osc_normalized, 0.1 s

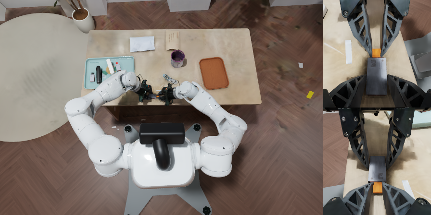R 403 22 13, 11 73 -67, 99 -14 1, 13. L 411 75 13, -7 -50 -86, -99 15 0, 30. Camera -39 -3 1189, 30 0 -95, -1 -100 -1

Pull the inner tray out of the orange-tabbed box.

[0.004, 0.003, 0.005, 0.003, -0.004, 0.001, 0.80, 0.000, 0.000, 0.000, 0.000, 0.000, 0.000, 0.49]
